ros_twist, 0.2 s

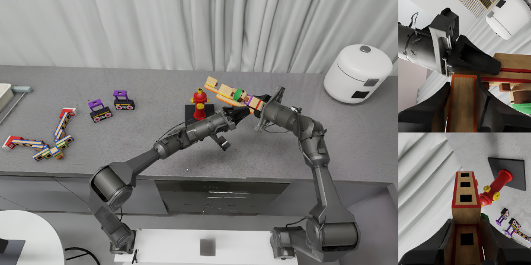R 382 -173 266, 77 46 -44, -62 40 -68, 31. L 332 -126 285, 37 -91 18, 78 20 -59, 31. Camera -145 11 870, 55 1 -83, 3 -100 0

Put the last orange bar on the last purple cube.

right_twist: {linear: {x: -0.015, y: 0.016, z: -0.039}, angular: {x: -0.03, y: 0.12, z: 0.10}}
right_gripper: {position: 0.000}
left_twist: {linear: {x: 0.003, y: 0.014, z: 0.044}, angular: {x: -0.08, y: -0.04, z: 0.01}}
left_gripper: {position: 0.000}
